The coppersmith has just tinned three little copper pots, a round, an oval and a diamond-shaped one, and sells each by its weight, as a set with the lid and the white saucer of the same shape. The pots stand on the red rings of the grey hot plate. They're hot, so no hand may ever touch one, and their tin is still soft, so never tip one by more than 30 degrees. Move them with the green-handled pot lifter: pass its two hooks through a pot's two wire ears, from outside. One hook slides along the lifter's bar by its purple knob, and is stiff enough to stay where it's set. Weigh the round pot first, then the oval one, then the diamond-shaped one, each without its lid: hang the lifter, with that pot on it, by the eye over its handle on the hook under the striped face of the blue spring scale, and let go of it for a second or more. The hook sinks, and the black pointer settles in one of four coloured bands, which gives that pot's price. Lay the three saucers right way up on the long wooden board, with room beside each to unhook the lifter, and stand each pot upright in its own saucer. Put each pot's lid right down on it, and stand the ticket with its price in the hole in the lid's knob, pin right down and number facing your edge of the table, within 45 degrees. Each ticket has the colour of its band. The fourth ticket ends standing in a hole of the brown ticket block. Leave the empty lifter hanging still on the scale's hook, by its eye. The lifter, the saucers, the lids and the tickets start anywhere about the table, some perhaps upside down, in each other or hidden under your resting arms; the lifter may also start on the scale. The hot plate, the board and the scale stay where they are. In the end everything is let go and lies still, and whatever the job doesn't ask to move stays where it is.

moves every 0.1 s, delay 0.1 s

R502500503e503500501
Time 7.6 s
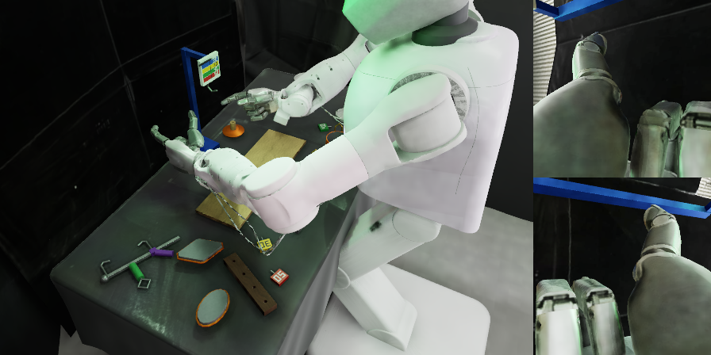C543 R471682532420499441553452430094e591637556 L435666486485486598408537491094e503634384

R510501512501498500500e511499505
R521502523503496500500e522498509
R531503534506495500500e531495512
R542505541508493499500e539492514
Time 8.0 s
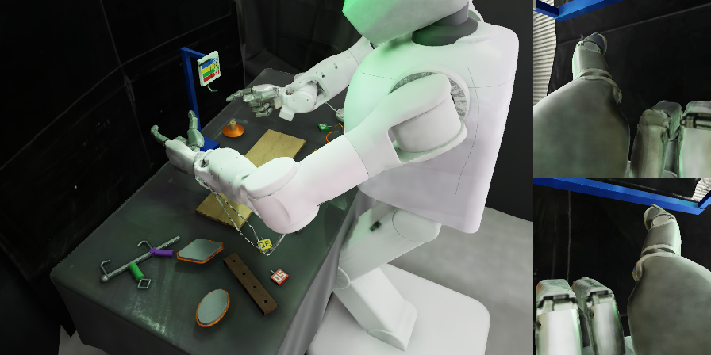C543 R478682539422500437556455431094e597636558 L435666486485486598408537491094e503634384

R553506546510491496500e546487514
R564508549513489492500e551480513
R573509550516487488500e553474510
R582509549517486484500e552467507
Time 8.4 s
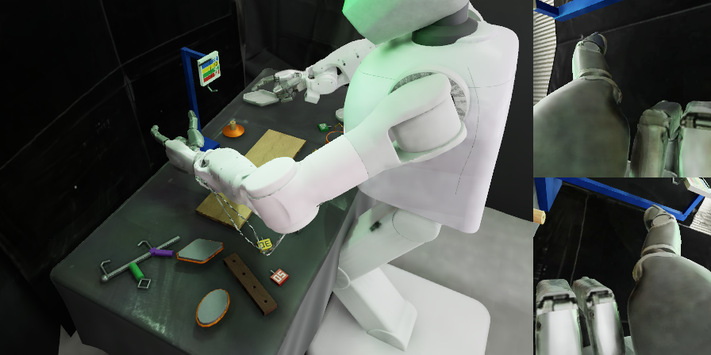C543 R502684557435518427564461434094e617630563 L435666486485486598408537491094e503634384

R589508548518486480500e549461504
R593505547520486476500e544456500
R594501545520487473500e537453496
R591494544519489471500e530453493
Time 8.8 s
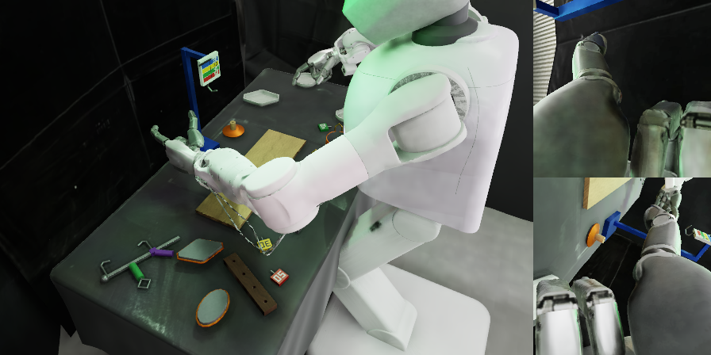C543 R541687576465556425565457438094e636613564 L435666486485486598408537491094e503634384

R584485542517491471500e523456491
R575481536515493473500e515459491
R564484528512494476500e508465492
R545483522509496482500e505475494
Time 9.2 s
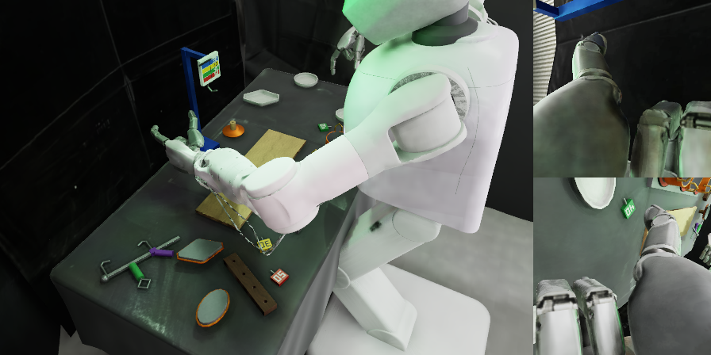C543 R576681591503579439554447435094e645596561 L435666486485486598408537491094e503634384

R525489512505498490500e502486496
R509496505502499497500e501495498
R502500501
hold
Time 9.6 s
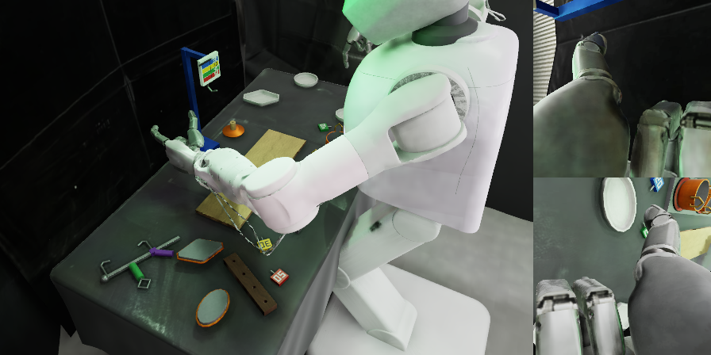C543 R586678596516581444549444433094e646590559 L435666486485486598408537491094e503634384

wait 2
L501500500499501501500e500499500
L502502501497502503500e499498500
L503504502493504506500e498496500
L506506503490506509500e497493500
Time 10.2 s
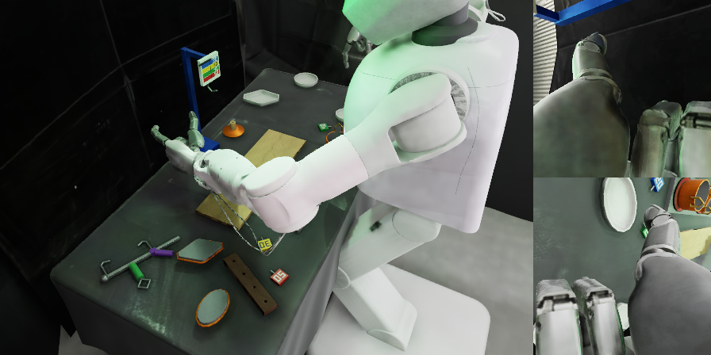C543 R586678596516581444549444433094e646590559 L435667486486487598407535491094e503634384

L507508502487508512500e496491500
L508511500484510514500e496489500
L508516497482511516500e495488499
L507520493479512517500e495486499
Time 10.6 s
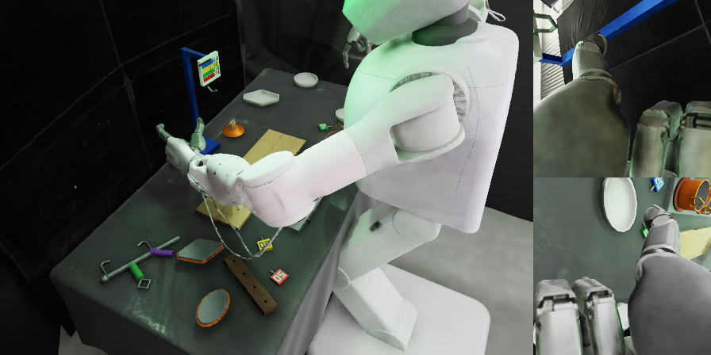C543 R586678596516581444549444433094e646590559 L439672487501509600401513500094e501630384

L506523488477513518500e495485499
L503527482475513519500e495484498
L501530475473514519500e496483498
L497531467471514519500e496482497
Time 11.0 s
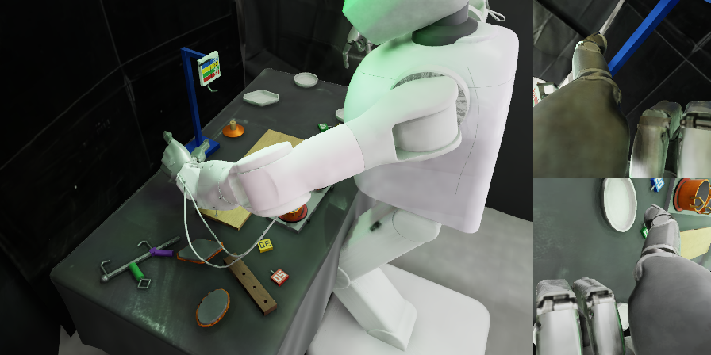C543 R586678596516581444549444433094e646590559 L441682480513546588403488520094e499623384

L492531459471513519500e497482497
L488530452470512518500e497482497
L484526445470512517500e498482496
L481521440470511516500e499483496
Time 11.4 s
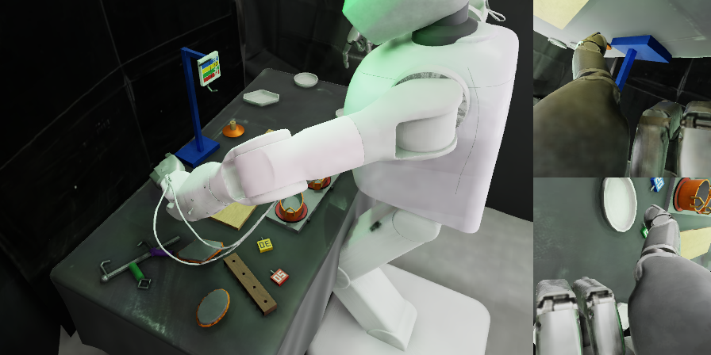C543 R586678596516581444549444433094e646590559 L437695462509582556415476548094e498616383

L479517436471510515500e499483496
L477511435472510514500e500485496
L478506436473509513500e500486496
L478501438476507511500e501486496
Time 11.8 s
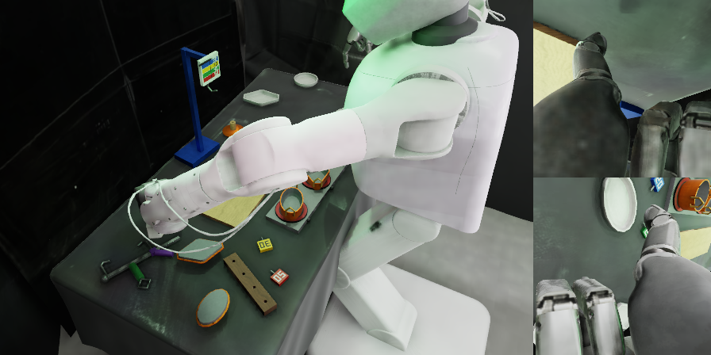C543 R586678596516581444549444433094e646590559 L427702435493599516430484569094e497609381

L480497443478506509500e501489496
L484495452481505508500e501490496
L486494461486503506500e501492497
L490495471490502504500e501495498
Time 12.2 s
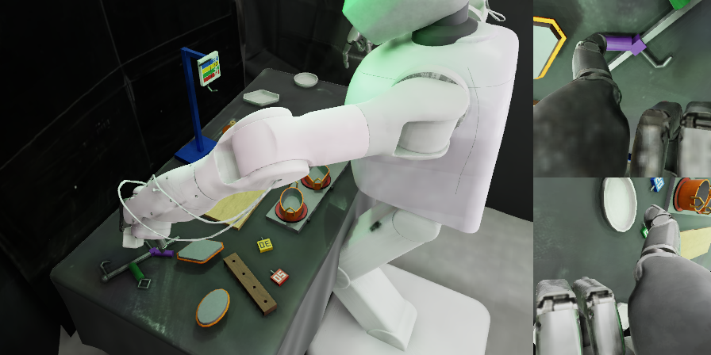C543 R586678596516581444549444433094e646590559 L419700412479597487438497578094e498604380

L495497483494502502500e500496499
L498498493497501501500e500498500
hold
hold
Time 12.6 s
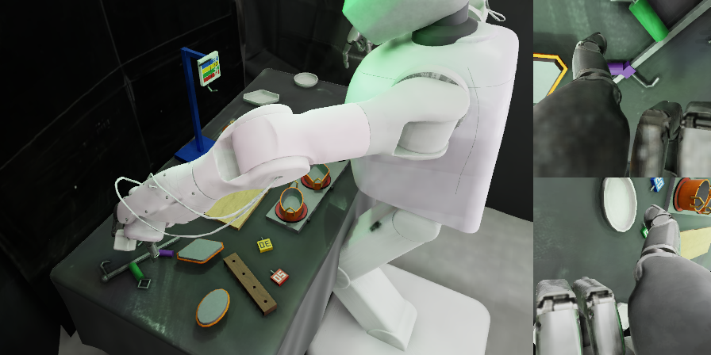C543 R586678596516581444549444433094e646590559 L417699407476595480439501579094e498603380

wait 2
R502502500502499499500e501499499
R506509500505497498500e502498498
R511516500510493498500e504497497
R516522499513490498500e507497495
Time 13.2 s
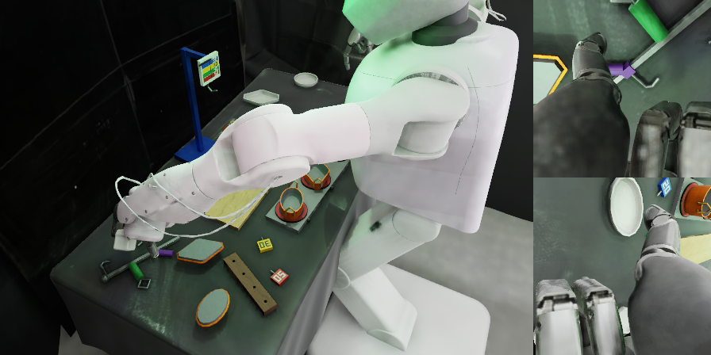C543 R588681596520584450551447432094e647589558 L417699406476595479439502579094e498603380

R517525497515487499500e509497494
R516526492516483501500e510496493
R512524485515481504500e512497492
R506521477513480507500e513498491
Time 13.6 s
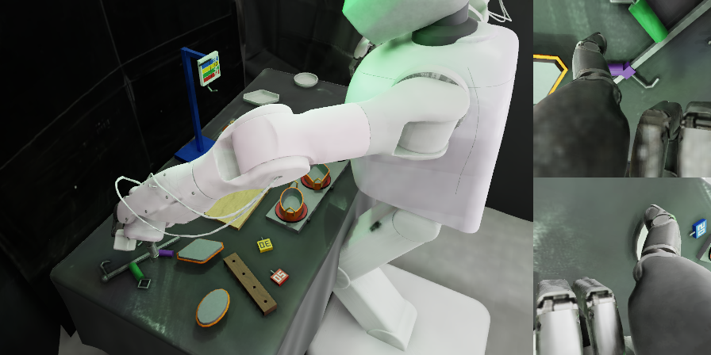C543 R595692593529593476566463435094e651588556 L417699406476595479439502579094e498603380

R500518468510479510500e513499491
R495513461507480512500e513500491
R490508456505482514500e512500491
R488504455503484514500e511501492
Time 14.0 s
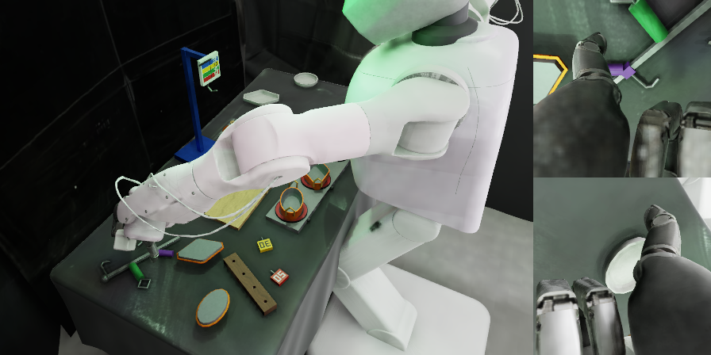C543 R594699577518598497588483455094e657588552 L417699406476595479439502579094e498603380

R488499459501487513500e510502493
R490497468499491510500e507501494
R494498481499495506500e504501497
R497499493500498503500e502500499
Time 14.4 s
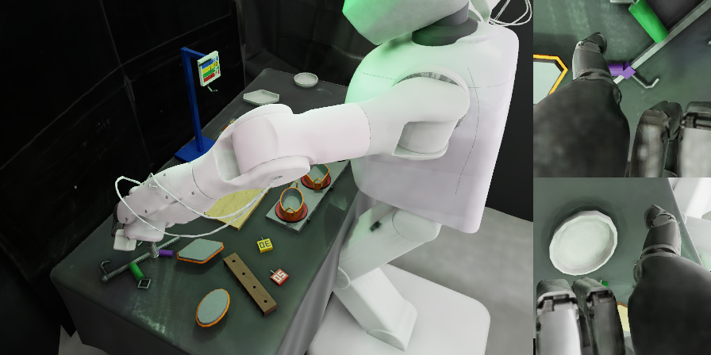C543 R589699561501600500596499471094e660588549 L417699406476595479439502579094e498603380

hold
hold
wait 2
R500503500500501500487
R500507500500501500487
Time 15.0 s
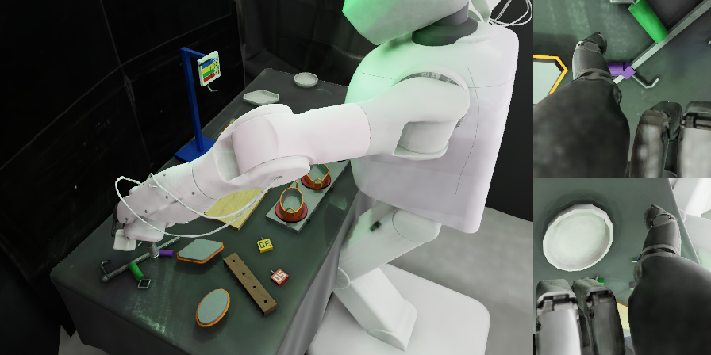C543 R589699560500600500596500472090e660588549 L417699406476595479439502579094e498603380

R500510500500500500477
R500512500500500500482
R500513500500500500476
R500512500500500500482
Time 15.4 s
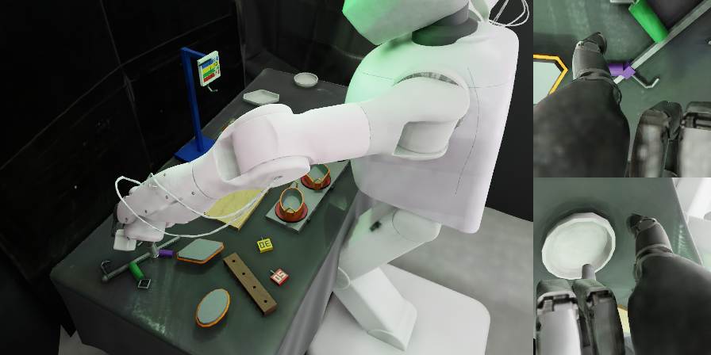C543 R589704560500600500596500472056e658591551 L417699406476595479439502579094e498603380

R500512500500500500478
R500512500500500500485
R499511499
R499511499
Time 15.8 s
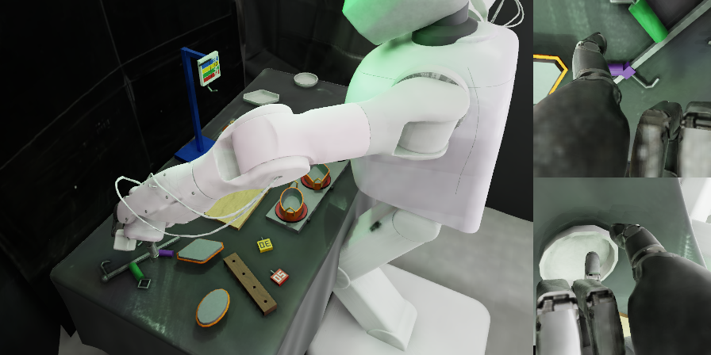C543 R589709561500600500596500471026e656594554 L417699406476595479439502579094e498603380

R500510500
R500508500
R500506500500500500483
R500504500500500500483
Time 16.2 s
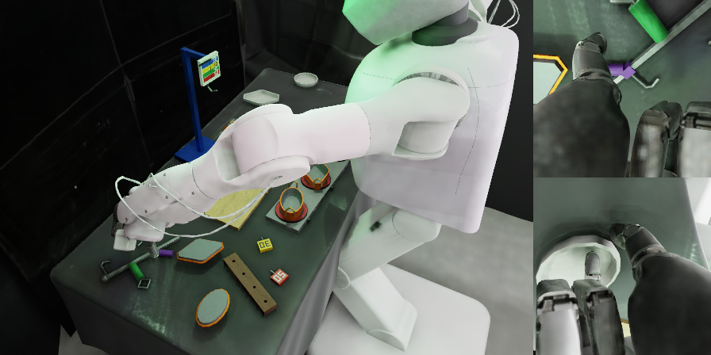C543 R589713561500600500596500471021e654596556 L417699406476595479439502579094e498603380

R500502500500500500486
R500501500500500500493
hold
hold
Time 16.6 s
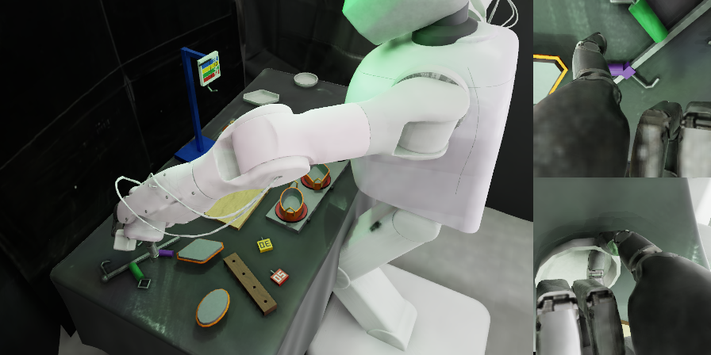C543 R589713561500600500596500471002e653597556 L417699406476595479439502579094e498603380

hold
R500493500
R500485500
R495479498499499500500
R490475496499498500500
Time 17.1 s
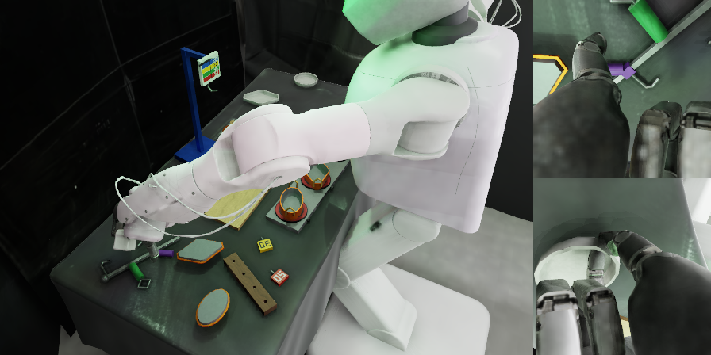C543 R588709560500600500596500472002e655594554 L417699406476595479439502579094e498603380

R478472491498495500500
R468471487497492500500
R464470486497491501500
R464470486497491501500
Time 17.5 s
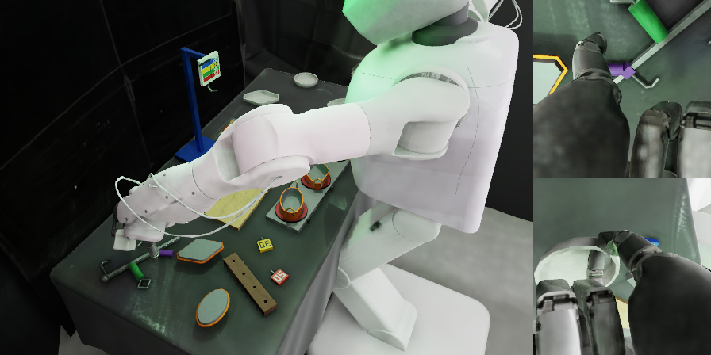C543 R578697556500600497598499481002e657593553 L417699406476595479439502579094e498603380

R469475487497493501500
R474479488497494501500
R486489494499496500500
R497497498
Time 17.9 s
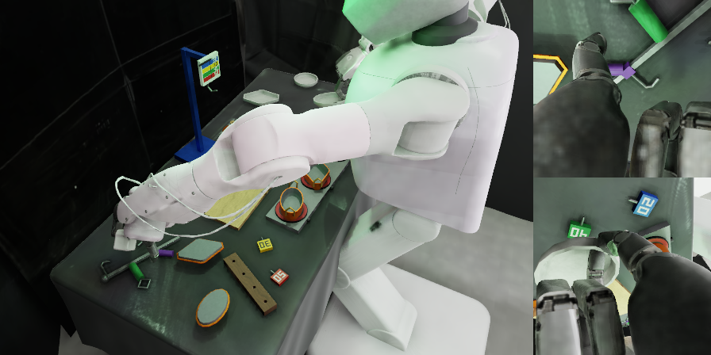C543 R566687551499600493600500491002e656595554 L417699406476595479439502579094e498603380

hold
hold
hold
R498501499e498502501
R492504497499498501500e493506505
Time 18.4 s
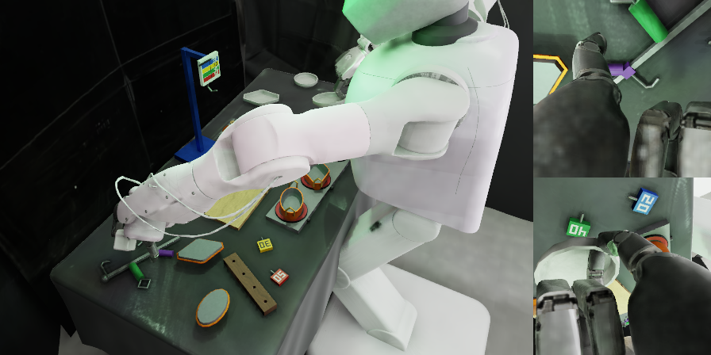C543 R565687551499600493600500491001e655596555 L417699406476595479439502579094e498603380

R483508494498496502500e486513511
R475512488498493502500e479519515
R468514483498491502500e471523517
R462516479497489502500e463525518
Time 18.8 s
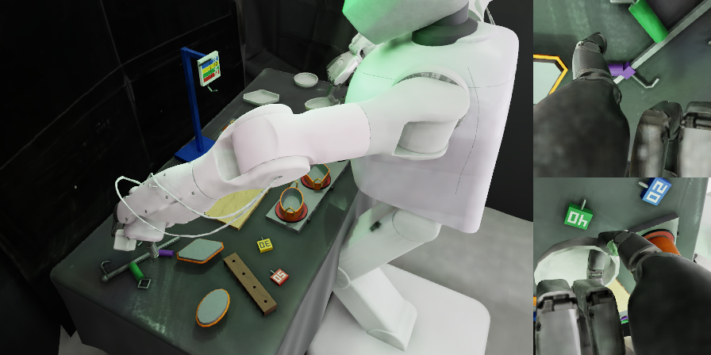C543 R557691548498600491600502499001e648601559 L417699406476595479439502579094e498603380

R458517474498488502500e457527516
R454516468499486502500e451527514
R451515464499485503500e445525510
R450513459500485503500e441522505
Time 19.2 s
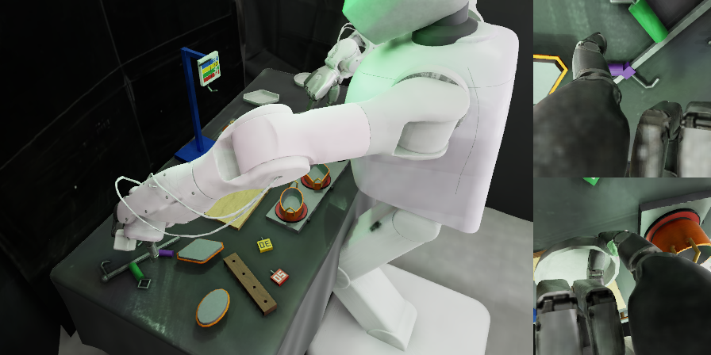C543 R538698537497599488598505517001e629612566 L417699406476595479439502579094e498603380

R451510457502484503500e440519499
R453507455503484503500e440515494
R457505453503484503500e442511489
R461503454503485503500e446508486
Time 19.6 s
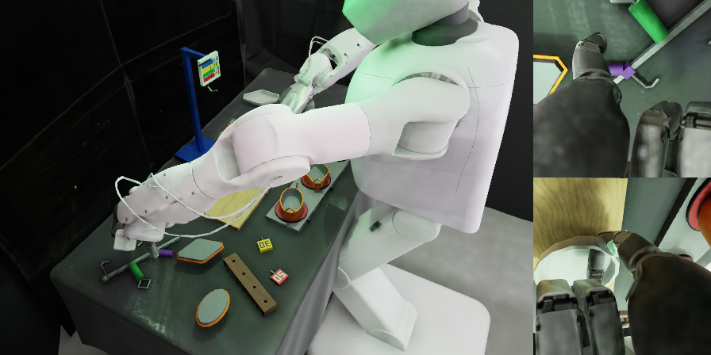C543 R517703520495599491591508540001e604620566 L417699406476595479439502579094e498603380

R467502457504487503500e452505484
R472500463504489503500e459503483
R478499469503490502500e467501484
R485499477503493502500e477500488
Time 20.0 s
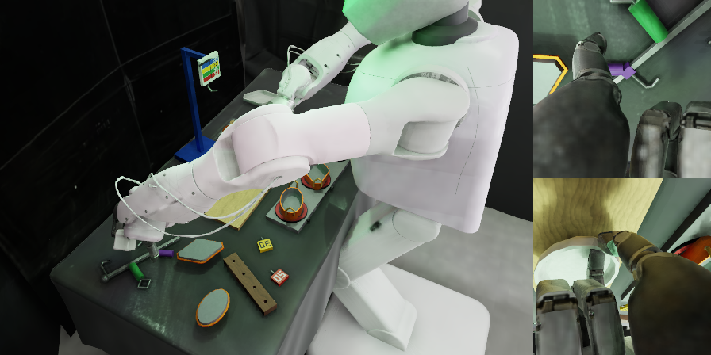C543 R503704503492600495582509556001e585622560 L417699406476595479439502579094e498603380

R491499486502496501500e487500493
R497500495e495500497
hold
hold
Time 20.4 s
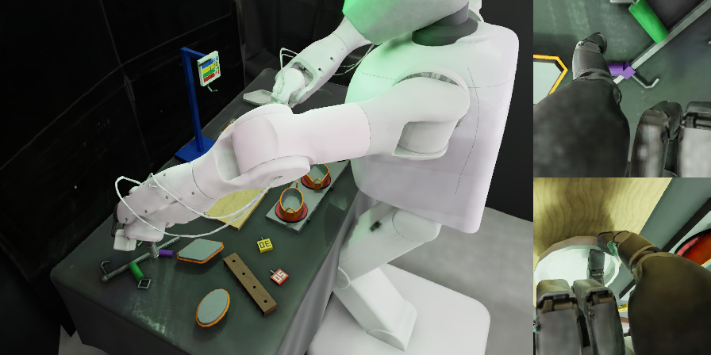C543 R500703498492600497579508560001e579622557 L417699406476595479439502579094e498603380

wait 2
R500501500
R500503500
R500504500
R500504500
R499503500
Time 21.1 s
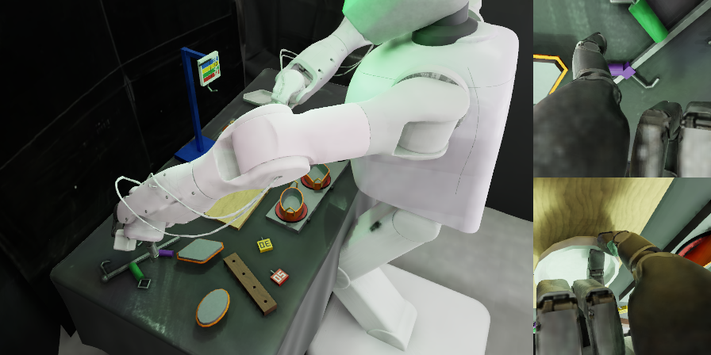C543 R500704498492600497579508561001e579623557 L417699406476595479439502579094e498603380

R499503500
R500503500
R501503500
R500504500
